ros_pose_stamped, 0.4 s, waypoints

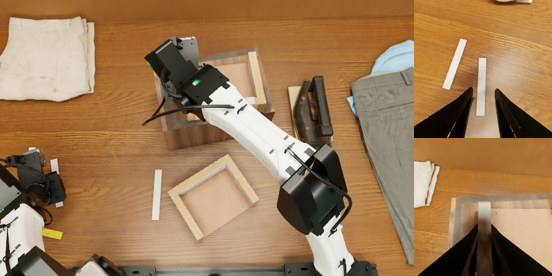R 445 68 186, 62 7 -78, 10 -99 0, 18. L 237 415 54, 53 12 -84, 25 -97 2, 38. Camera 27 23 907, 35 0 -94, -2 -100 -1
right_pose: {position: {x: 0.4449, y: 0.0680, z: 0.1857}, orientation: {x: -0.942, y: -0.049, z: -0.330, w: 0.018}}
right_gripper: {position: 0.0179}
left_pose: {position: {x: 0.2374, y: 0.4155, z: 0.0545}, orientation: {x: -0.951, y: -0.124, z: -0.283, w: 0.028}}
left_gripper: {position: 0.0381}

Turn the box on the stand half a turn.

right_pose: {position: {x: 0.4447, y: 0.0644, z: 0.1829}, orientation: {x: -0.943, y: -0.043, z: -0.329, w: -0.007}}
right_gripper: {position: 0.0500}
left_pose: {position: {x: 0.2374, y: 0.4155, z: 0.0545}, orientation: {x: -0.951, y: -0.123, z: -0.283, w: 0.028}}
left_gripper: {position: 0.0371}
